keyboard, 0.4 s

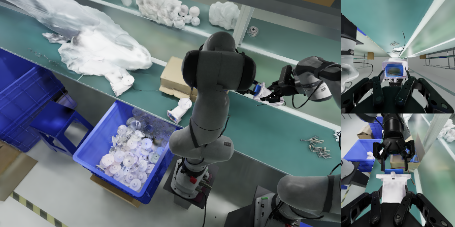R 498 876 643, -55 79 28, 45 0 89, 64. L 448 854 668, 89 25 -38, 40 -2 92, 70. Camera 1528, 0 86 51, 100 0 0

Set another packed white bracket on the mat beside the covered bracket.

R> x40 L> a5 r1 w3 x41
